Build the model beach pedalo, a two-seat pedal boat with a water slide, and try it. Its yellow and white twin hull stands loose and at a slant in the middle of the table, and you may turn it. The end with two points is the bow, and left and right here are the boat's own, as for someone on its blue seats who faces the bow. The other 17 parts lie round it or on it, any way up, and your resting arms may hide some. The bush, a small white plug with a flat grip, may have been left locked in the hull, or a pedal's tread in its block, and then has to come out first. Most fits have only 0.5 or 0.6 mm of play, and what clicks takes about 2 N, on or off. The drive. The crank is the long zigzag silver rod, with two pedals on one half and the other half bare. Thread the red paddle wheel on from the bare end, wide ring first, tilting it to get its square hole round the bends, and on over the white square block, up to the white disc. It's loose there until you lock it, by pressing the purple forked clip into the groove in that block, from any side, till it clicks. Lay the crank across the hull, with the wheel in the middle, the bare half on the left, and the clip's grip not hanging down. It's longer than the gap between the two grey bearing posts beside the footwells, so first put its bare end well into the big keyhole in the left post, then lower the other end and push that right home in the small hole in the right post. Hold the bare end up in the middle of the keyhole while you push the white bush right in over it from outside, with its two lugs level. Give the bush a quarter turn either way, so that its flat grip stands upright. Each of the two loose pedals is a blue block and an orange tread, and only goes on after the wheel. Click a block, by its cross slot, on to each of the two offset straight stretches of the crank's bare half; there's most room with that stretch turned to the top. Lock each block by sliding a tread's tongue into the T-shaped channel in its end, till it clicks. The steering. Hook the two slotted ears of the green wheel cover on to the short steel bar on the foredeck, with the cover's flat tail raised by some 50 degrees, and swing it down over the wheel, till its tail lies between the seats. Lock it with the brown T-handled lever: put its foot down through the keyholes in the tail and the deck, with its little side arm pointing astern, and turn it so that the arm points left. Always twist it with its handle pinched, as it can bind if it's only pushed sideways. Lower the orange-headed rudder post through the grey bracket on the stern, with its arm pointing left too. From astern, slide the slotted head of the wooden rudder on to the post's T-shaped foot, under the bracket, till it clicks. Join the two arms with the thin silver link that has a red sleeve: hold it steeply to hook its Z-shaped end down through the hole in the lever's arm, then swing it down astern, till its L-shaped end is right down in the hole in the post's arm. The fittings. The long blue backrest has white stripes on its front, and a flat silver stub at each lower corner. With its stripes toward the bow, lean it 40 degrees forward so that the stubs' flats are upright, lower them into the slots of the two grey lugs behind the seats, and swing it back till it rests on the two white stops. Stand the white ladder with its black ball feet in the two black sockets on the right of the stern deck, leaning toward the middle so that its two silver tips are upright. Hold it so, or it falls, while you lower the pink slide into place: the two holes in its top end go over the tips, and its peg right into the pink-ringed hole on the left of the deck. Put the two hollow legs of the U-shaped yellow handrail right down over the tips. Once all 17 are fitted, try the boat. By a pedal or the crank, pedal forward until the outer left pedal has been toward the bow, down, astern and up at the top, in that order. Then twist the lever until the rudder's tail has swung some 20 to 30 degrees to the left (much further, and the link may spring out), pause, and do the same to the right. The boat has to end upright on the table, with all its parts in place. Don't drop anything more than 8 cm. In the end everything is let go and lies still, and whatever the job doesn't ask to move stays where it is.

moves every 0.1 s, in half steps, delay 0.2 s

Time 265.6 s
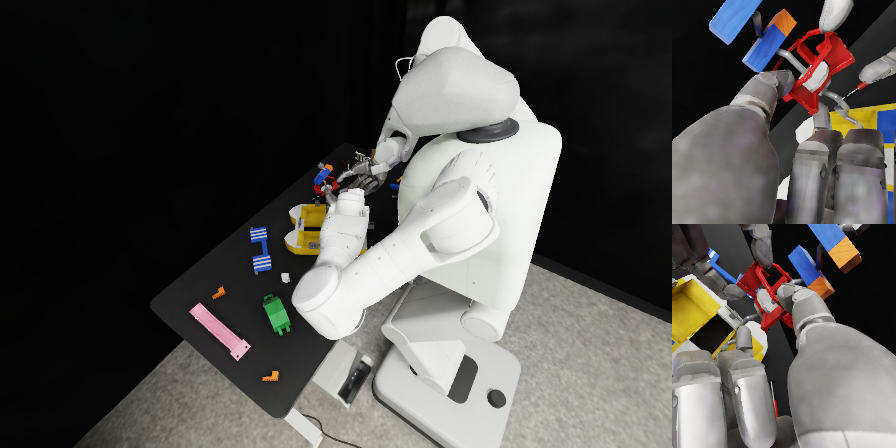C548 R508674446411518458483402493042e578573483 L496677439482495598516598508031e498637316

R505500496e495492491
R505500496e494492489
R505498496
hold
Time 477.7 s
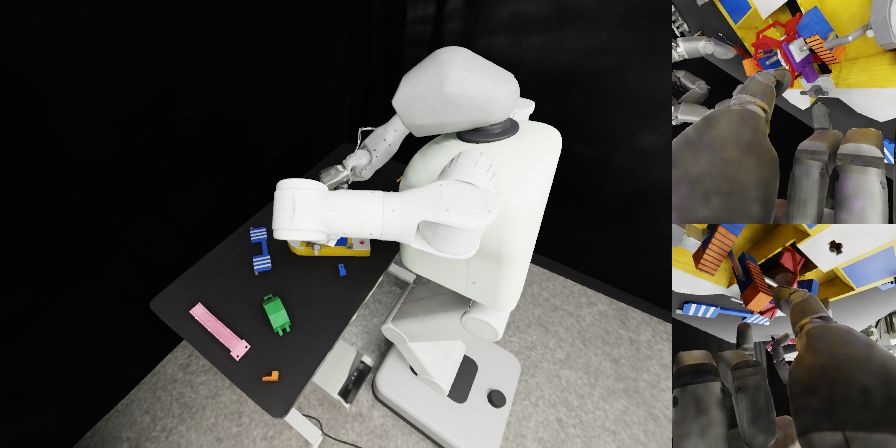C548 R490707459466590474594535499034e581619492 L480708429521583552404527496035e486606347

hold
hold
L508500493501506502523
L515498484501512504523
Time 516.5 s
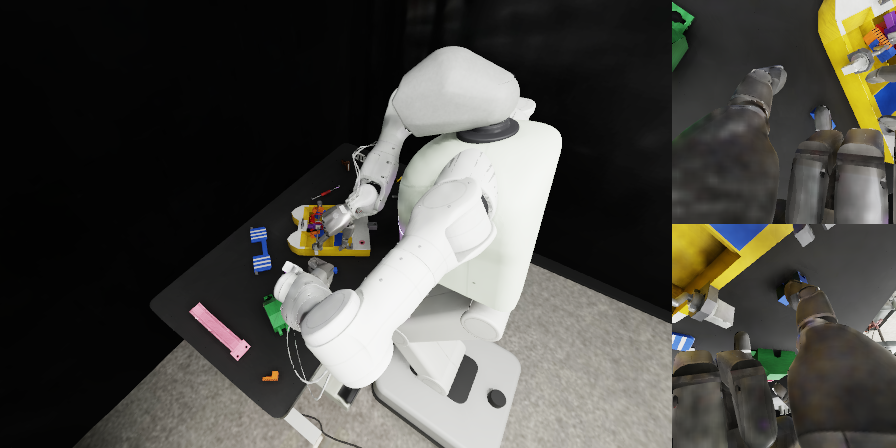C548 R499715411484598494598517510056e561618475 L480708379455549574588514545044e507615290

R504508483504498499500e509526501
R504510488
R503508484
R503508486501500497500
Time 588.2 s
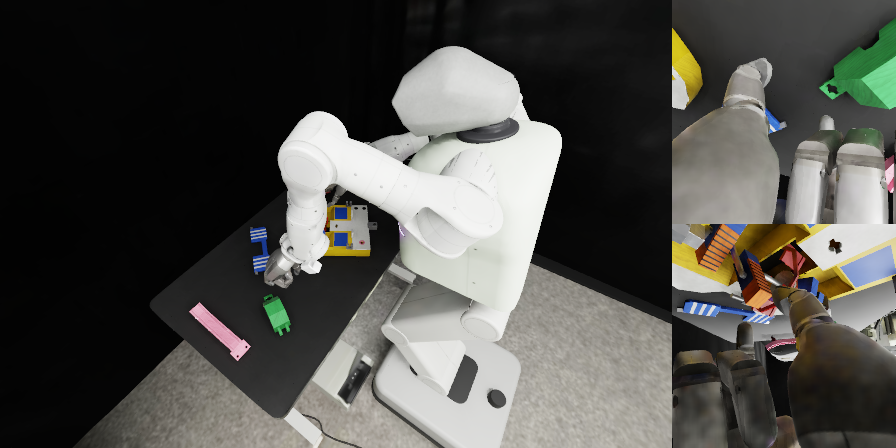C548 R490707459466590475594535500034e600644489 L462711373512599497410510458070e493582363

L490502478491498499500
L491502476493498498500
L494502485
L493502488496498500500e506504515
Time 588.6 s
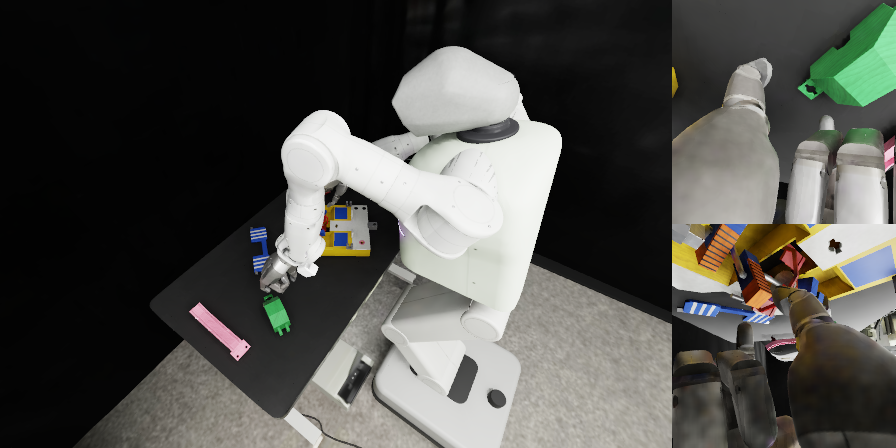C548 R490707459466590475594535500034e600644489 L459711367513599490411507455070e494583366

L492502484494498500500e507506519
L492502486494498500500
L494504485494498500500
L494502485
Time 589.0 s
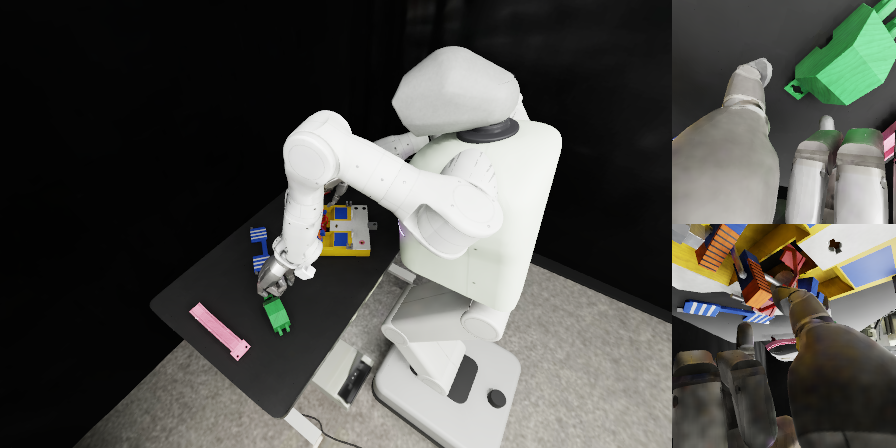C548 R490707459466590475594535500034e600644489 L458711364513598487412505453070e494584368

L495502487496498500500
L494502489
L496502489496498500500
L496502491e504504511
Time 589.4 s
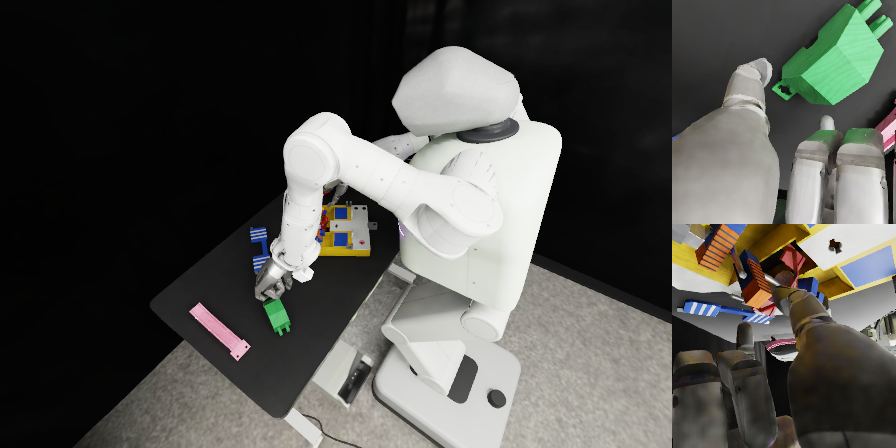C548 R490707459466590475594535500034e600644489 L457712362513598484412504452070e494585369

L497502493497500499500
L495500493497500499500
L495500493
L498502494496500501500
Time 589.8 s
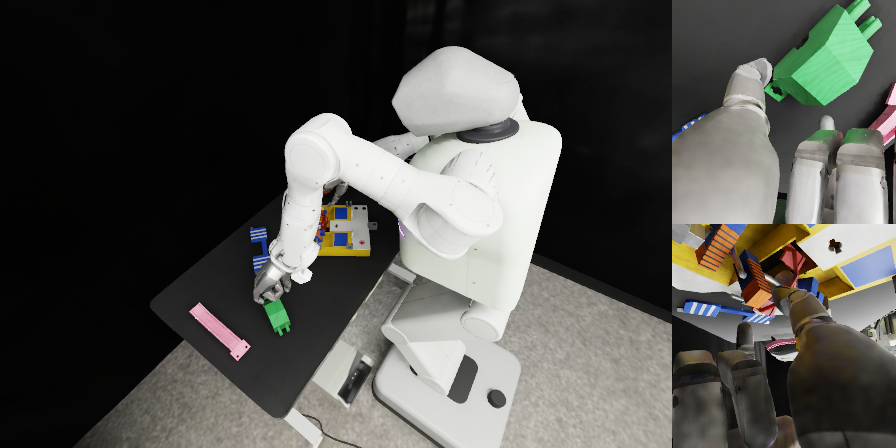C548 R490707459466590475594535500034e600644489 L456712360514597481413503451070e495586370

L498502494
L498500494
L498500494497498499500
L496502495
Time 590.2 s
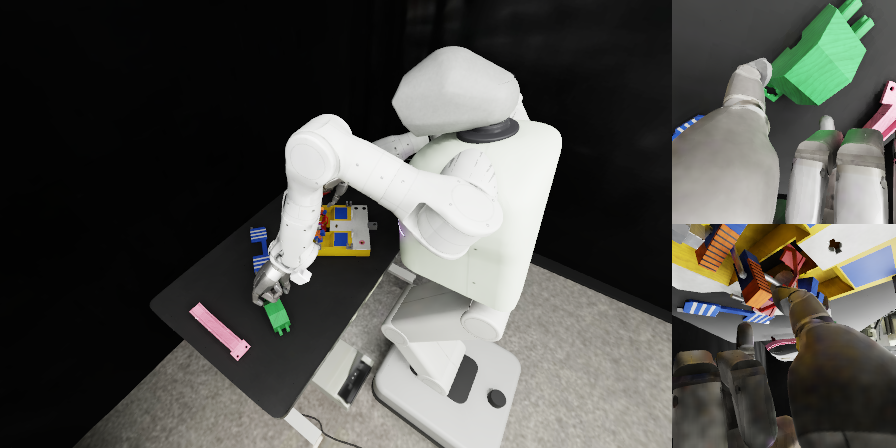C548 R490707459466590475594535500034e600644489 L455712358513597480413502451070e495586370

L496502495
L498500494498500501500
L498500494
L498502494498500501500
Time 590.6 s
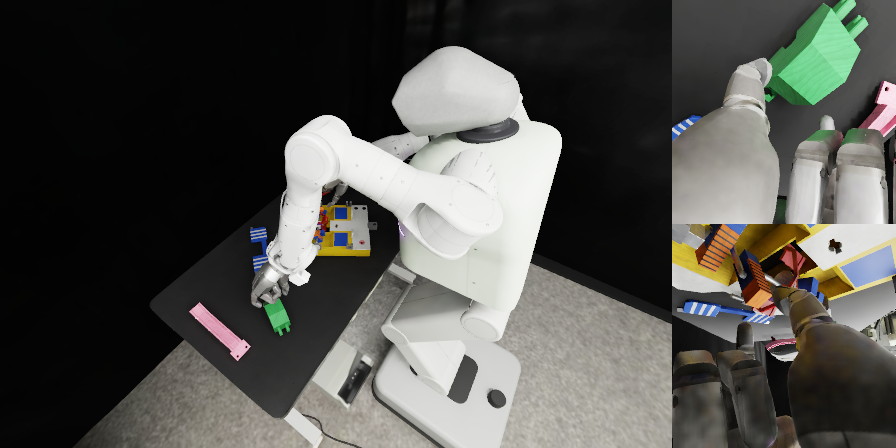C548 R490707459466590475594535500034e600644489 L455712357514597478413501450070e495587370

L496502495
hold
Le504502509
Le504502509
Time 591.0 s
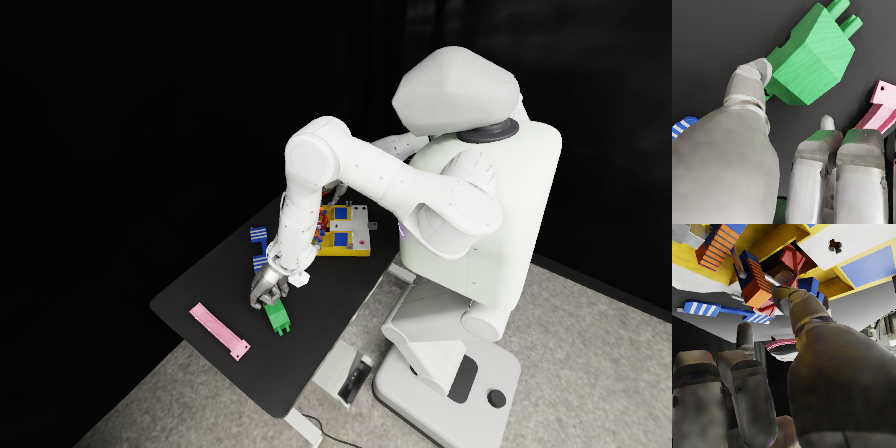C548 R490707459466590475594535500034e600644489 L454713356514596477413501450070e495587370

hold
hold
hold
hold
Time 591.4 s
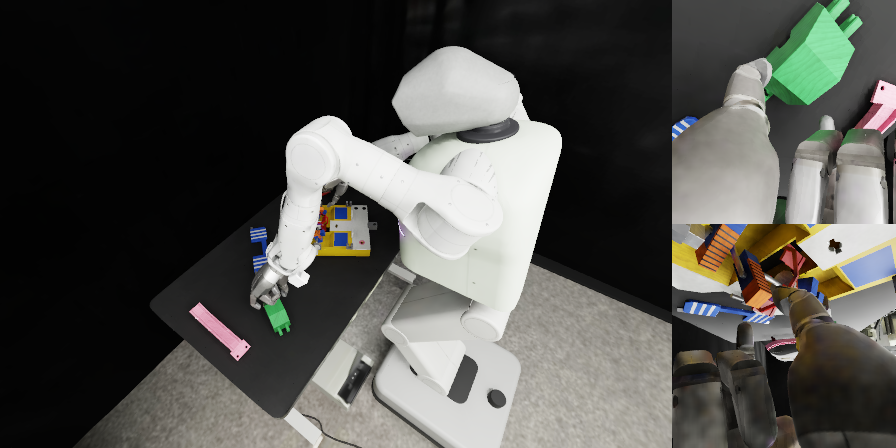C548 R490707459466590475594535500034e600644489 L454713356514596477413501450070e495587371

hold
hold
hold
L502508499500498500489
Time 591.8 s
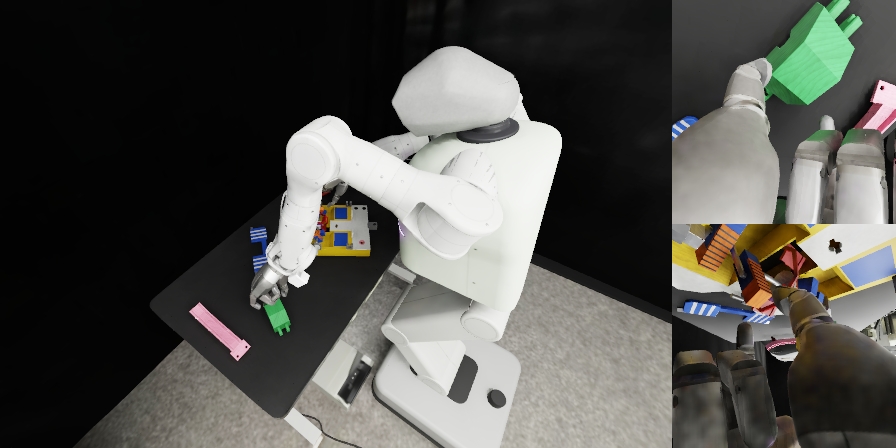C548 R490707459466590475594535500034e600644489 L454713356514596477413501450070e495587371

L503514497500498500489
L504516494500500500495
L502514495
L503512497
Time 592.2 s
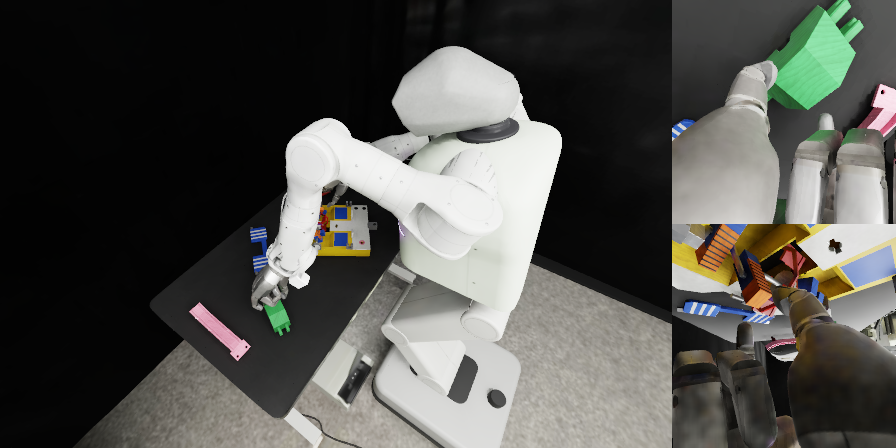C548 R490707459466590475594535500034e600644489 L455715355514596477414501450061e495589371

L501512497
L501510497
L502510499
L502508499
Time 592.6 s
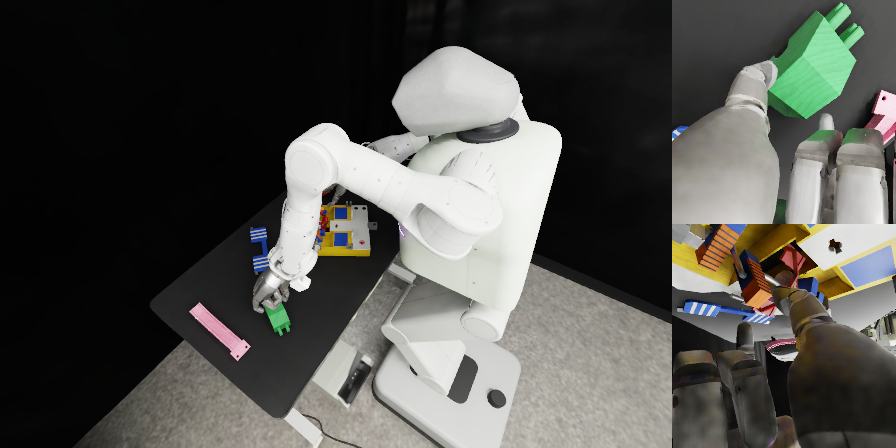C548 R490707459466590475594535500034e600644489 L455717355514596477414501450061e494592371

L501508497
L501508497
L502506499
L500504500
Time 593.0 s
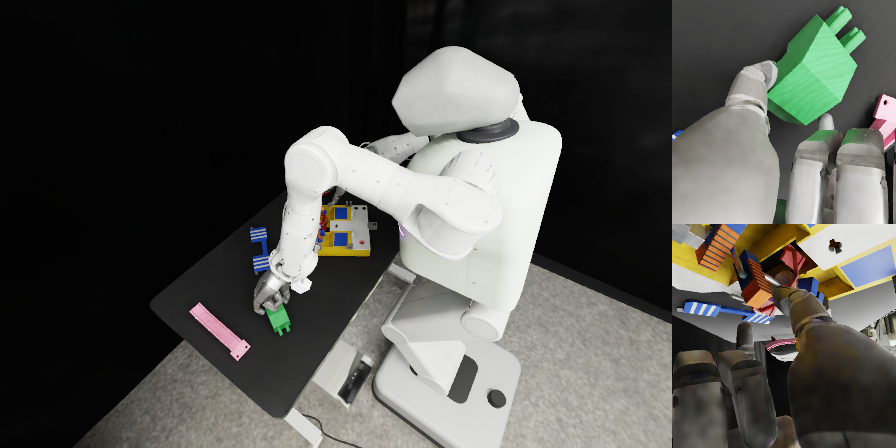C548 R490707459466590475594535500034e600644489 L456719354514596477413501450061e494593371

L499506498
L499506498
L500506500
L500506500
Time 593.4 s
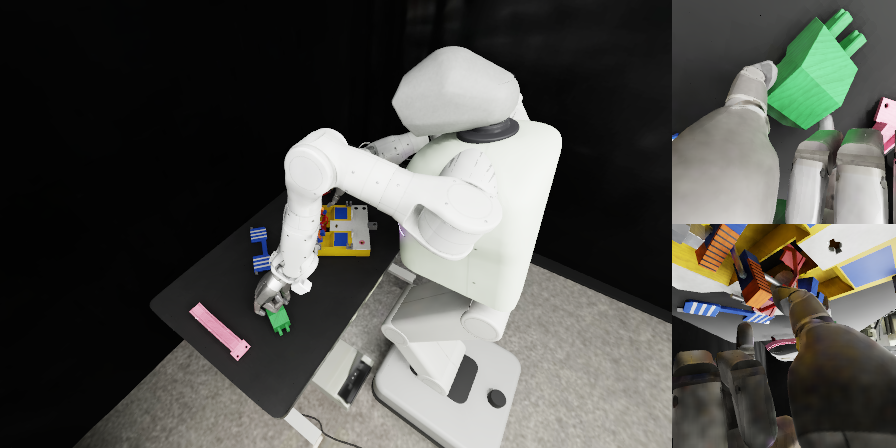C548 R490707459466590475594535500034e600644489 L456720354514596477414501450061e493594371

L501506497
L501506497
L500508500
L500506500
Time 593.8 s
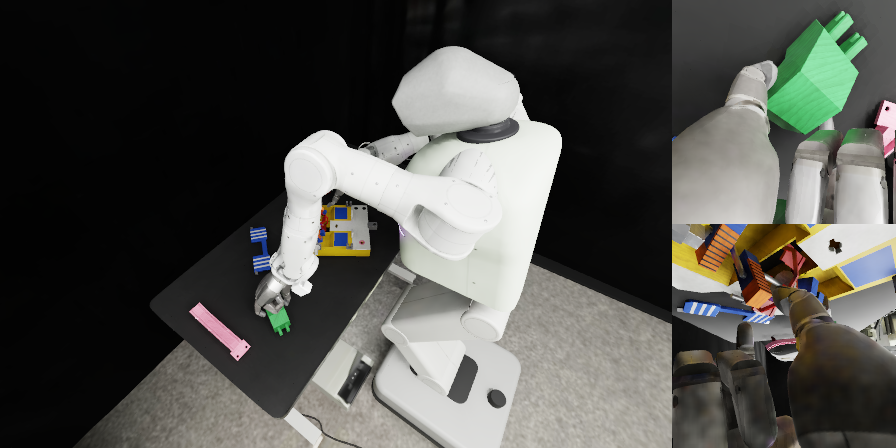C548 R490707459466590475594535500034e600644489 L456721354514596477413501450061e493595371

hold
hold
hold
hold
